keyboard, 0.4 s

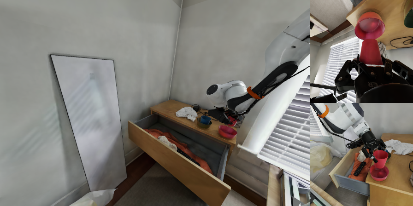R 596 313 619, 76 62 21, -28 2 96, 75. Camera 461, 3 36 93, 100 -8 0

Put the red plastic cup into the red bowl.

> f11 s2 i1 e1 x39
